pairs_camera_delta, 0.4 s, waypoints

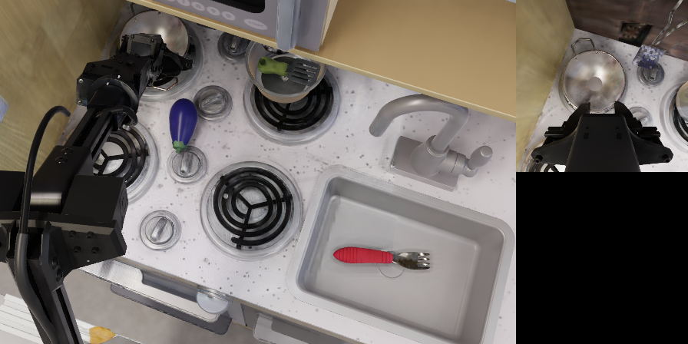R -129 -141 821, 1 -23 97, 100 2 -1, 30. Camera 888, 0 -31 -95

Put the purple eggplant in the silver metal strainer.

position x=+25 y=+73 z=-9 rotation rx=-3.4 ry=+2.1 rz=+7.1 grip=+26
